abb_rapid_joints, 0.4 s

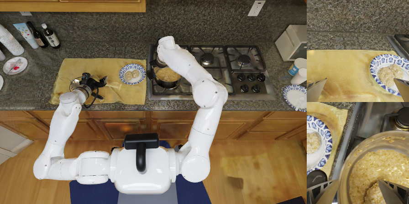R joints 41 -74 -48 -66 164 53 -27, 620 -104 187, 42 10 -90, 22 -98 0, 47. L joints 83 -29 -99 -121 -90 50 23, 559 262 185, 87 -27 -41, -23 -96 13, 85. Camera -133 -28 1075, 48 -3 -87, -5 -100 1
T_ROB_R: MoveAbsJ [40.8,-73.9,-47.7,-65.8,163.6,52.9,-26.7], vmax, fine, tool0;
T_ROB_R: g_MoveTo 47.1;
T_ROB_L: MoveAbsJ [82.9,-29.4,-99.0,-121.3,-89.7,50.2,22.9], vmax, fine, tool0;
T_ROB_L: g_MoveTo 85.4;

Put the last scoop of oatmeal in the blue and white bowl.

T_ROB_R: MoveAbsJ [40.0,-70.6,-51.8,-66.0,173.0,53.1,-30.9], vmax, fine, tool0;
T_ROB_R: g_MoveTo 46.9;
